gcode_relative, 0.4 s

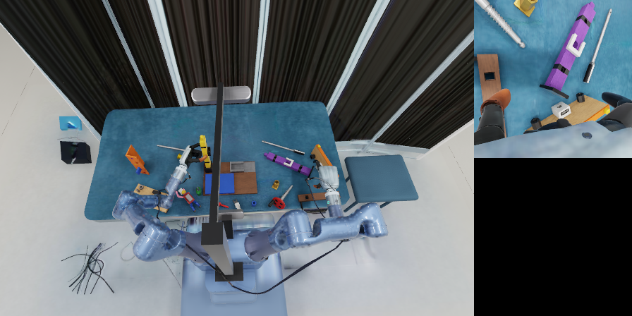R 322 -418 174, 46 28 -84, 88 1 48, 102, tips -1 74 136, -7 164 134, -13 79 74, -29 85 66, -47 88 59. L 457 104 196, 3 -97 26, 100 3 0, 36, tips -1 99 116, 14 133 135, 23 76 91, 36 82 76, 55 87 71. Camera -157 -29 1265, 47 -2 -88, -5 -100 -1

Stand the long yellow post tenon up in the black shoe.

T2 G91 G1 X0.3 Y0.3 Z-7.9 A0.0 B0.0 C0.0 S0.0
